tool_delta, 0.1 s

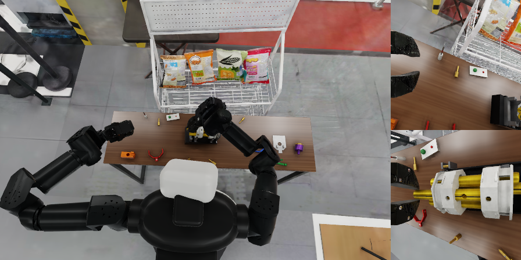R -44 1178 444, -52 84 -14, 5 -13 -99, 18. L -340 1139 439, 24 83 51, 32 42 -85, 25. Camera 1327, -1 94 35, 100 1 0

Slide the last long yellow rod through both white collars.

R506500497500500500482 L500500500500500500501
